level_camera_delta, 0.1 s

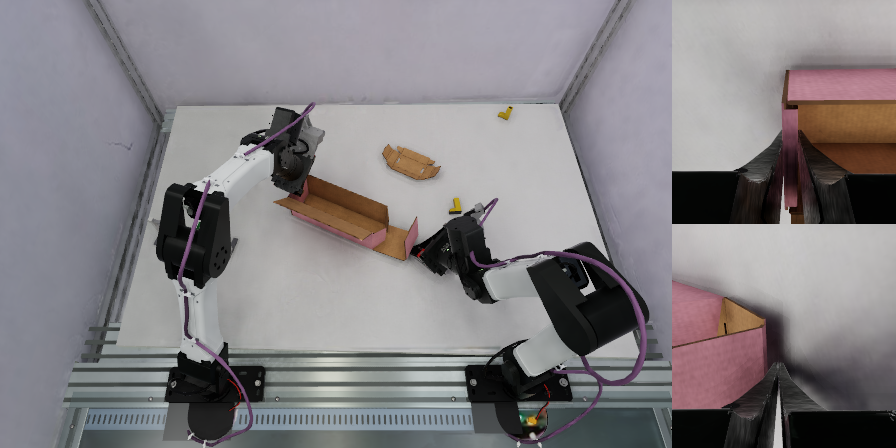R 145 932 464, -38 61 70, 60 74 -31, 0. L -125 886 608, 21 89 40, 89 0 -46, 8. Camera 946, -3 87 50, 100 4 0

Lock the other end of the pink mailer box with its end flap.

R490488506498500499500 L505501494496502498492
